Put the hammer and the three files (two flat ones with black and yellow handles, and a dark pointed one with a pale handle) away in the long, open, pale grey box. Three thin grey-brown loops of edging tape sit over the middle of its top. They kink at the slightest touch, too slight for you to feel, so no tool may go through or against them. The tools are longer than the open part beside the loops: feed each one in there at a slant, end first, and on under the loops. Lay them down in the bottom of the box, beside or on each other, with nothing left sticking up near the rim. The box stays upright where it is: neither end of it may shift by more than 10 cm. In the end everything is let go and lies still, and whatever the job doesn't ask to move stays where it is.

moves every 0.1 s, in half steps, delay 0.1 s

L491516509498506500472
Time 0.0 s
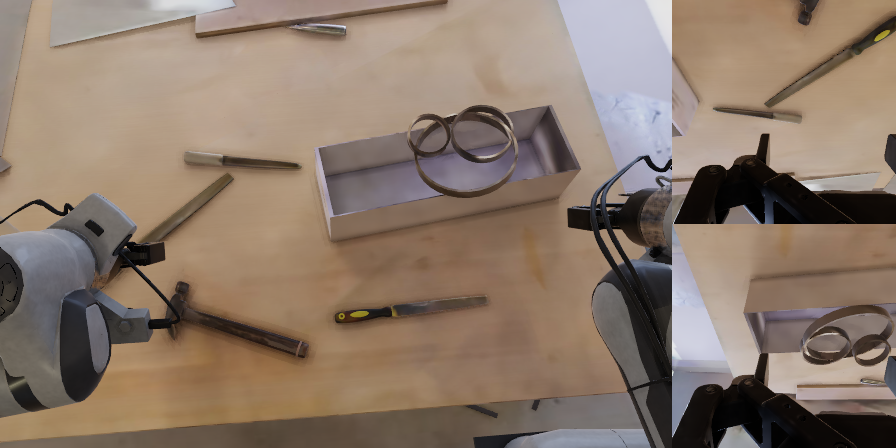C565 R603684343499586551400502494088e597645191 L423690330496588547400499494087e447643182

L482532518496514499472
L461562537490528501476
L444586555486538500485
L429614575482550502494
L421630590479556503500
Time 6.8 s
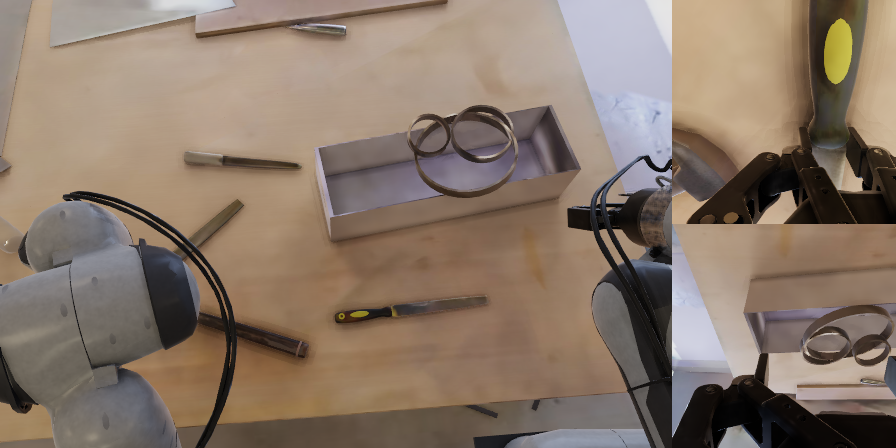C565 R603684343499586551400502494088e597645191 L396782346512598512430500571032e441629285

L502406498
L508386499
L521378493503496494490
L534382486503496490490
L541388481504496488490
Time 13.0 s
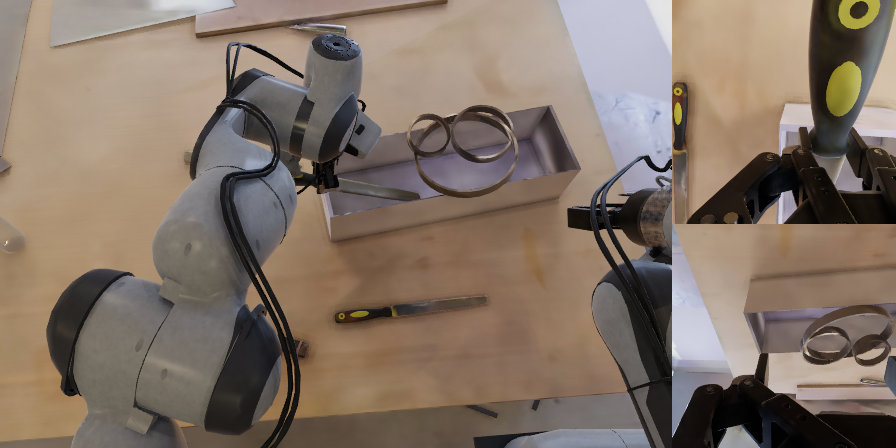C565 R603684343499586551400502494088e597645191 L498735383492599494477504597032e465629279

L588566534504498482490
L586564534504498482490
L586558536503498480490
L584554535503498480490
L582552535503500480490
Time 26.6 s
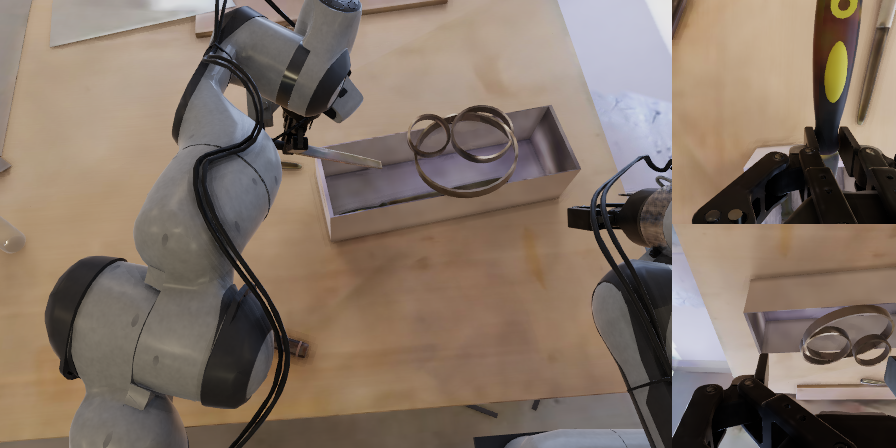C565 R603684343499586551400502494088e597645191 L480717394472596497489500599023e461630283

L485486506499498508490
L489490505499498506490
L496494503
hold
hold
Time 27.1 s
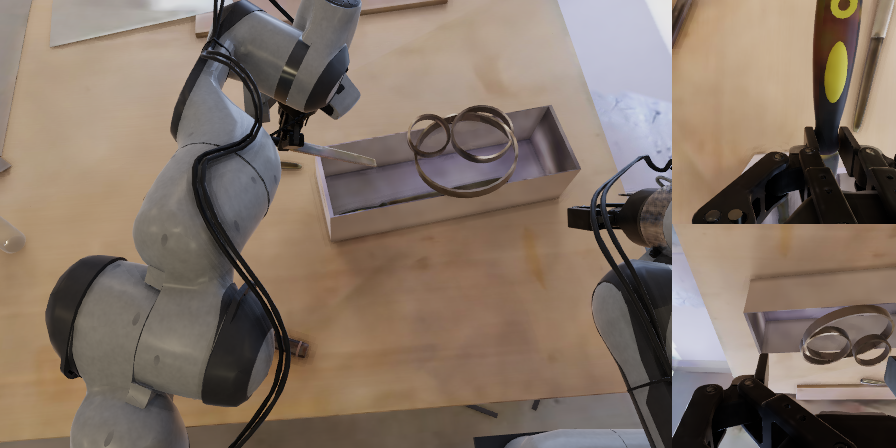C565 R603684343499586551400502494088e597645191 L478715394470595496488500599023e461631284

hold
hold
hold
hold
hold
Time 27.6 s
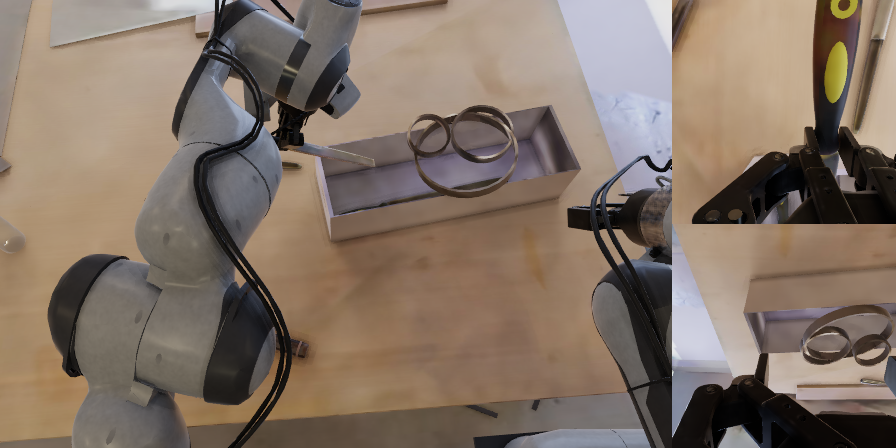C565 R603684343499586551400502494088e597645191 L478715394469595496488500599023e461631284

hold
hold
hold
hold
hold
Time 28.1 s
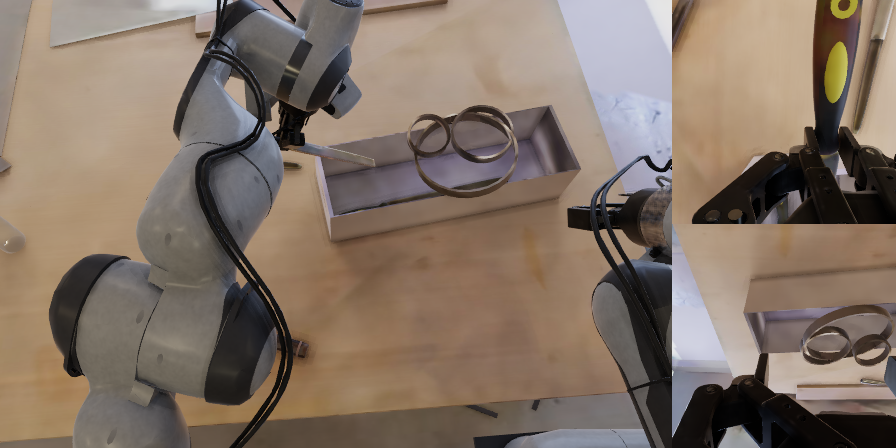C565 R603684343499586551400502494088e597645191 L478715394469595496488500599023e462632285

L512516502
L522534505
L539558509502500498490
L553578513
L562590520507502495490
L566596521507502495490
L568594521507502493490
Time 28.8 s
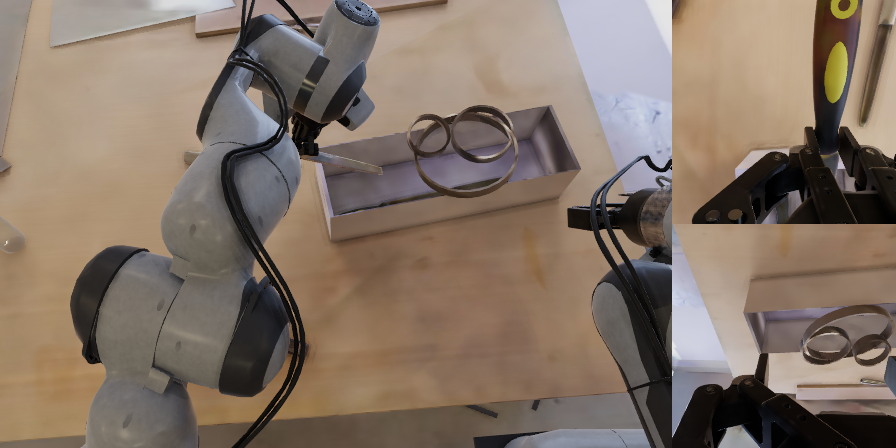C565 R603684343499586551400502494088e597645191 L485727396468595496488500599023e466635288

L570590519507500493490
L574582520507500491490
L578574520507500491490
L584566521508500489490
L590560524506500487490
